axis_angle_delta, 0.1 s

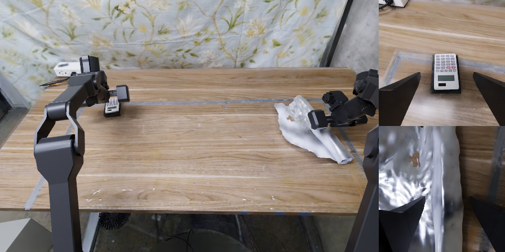R 511 -442 37, 37 13 -92, 17 -98 -7, 72. L 629 358 72, 64 11 -76, 17 -99 -1, 86. Camera -39 17 635, 68 3 -73, 1 -100 -3

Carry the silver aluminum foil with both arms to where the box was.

right position: 0.0 0.0 -0.5; rotation: 0.19 0.92 -0.35 0.3; gripper: 7.2
left position: 0.0 0.0 0.0; rotation: -0.98 -0.20 0.07 0.1; gripper: 8.6
